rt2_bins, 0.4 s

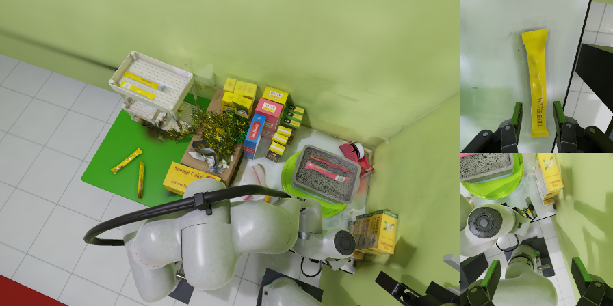R 149 -369 506, 25 -7 -97, -26 -96 0, 91. L 227 -279 54, 1 0 -100, -99 -15 -1, 44. Camera 107 26 1134, 33 12 -93, 34 -94 0

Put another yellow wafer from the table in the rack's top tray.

0 128 128 128 128 128 128 0 128 128 128 128 128 128 132
